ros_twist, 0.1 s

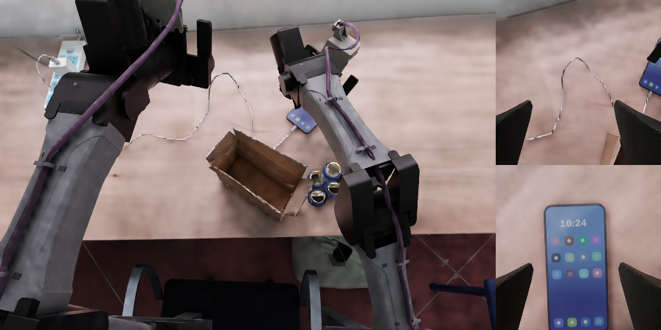R 565 -124 57, 53 -52 -68, -70 -71 0, 87. L 503 149 267, 83 -23 -51, -26 -97 1, 85. Camera 139 -1 706, 34 8 -94, 4 -100 -7

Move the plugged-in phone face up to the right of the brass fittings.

right_twist: {linear: {x: -0.001, y: 0.002, z: 0.003}, angular: {x: 0.00, y: 0.00, z: 0.00}}
right_gripper: {position: 0.087}
left_twist: {linear: {x: 0.002, y: 0.000, z: -0.004}, angular: {x: -0.02, y: 0.00, z: -0.01}}
left_gripper: {position: 0.085}
